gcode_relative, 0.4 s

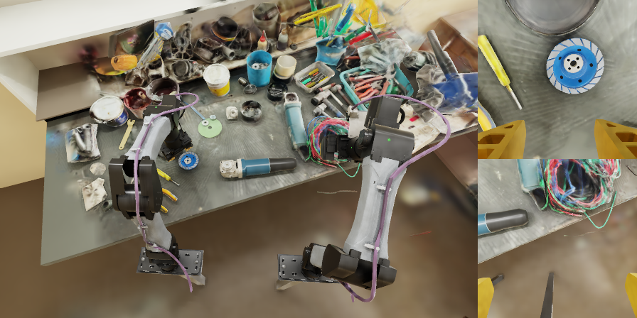R 270 -279 323, 47 -2 -88, -1 -100 1, 93. L 355 237 125, 9 2 -100, 63 -77 4, 46. Camera -120 -10 964, 48 3 -88, 5 -100 -1

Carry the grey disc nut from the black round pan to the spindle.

T2 G91 G1 X12.1 Y-4.2 Z-25.0 A-1.1 B2.8 C5.4 S36.8
